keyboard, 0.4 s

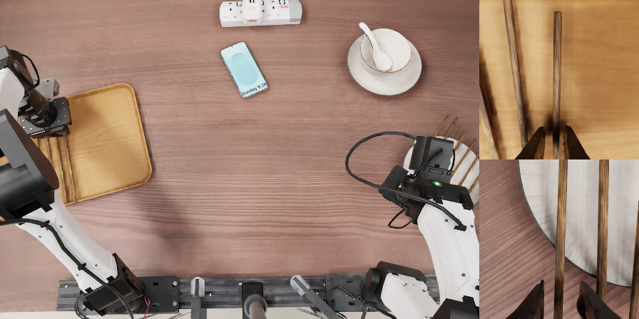R 337 846 196, 19 94 27, 81 0 -59, 20. L -419 873 344, 2 100 -2, 96 -2 28, 14. Camera 889, -1 95 30, 100 1 0

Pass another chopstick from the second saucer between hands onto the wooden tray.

R> d1 f8 w1 x1
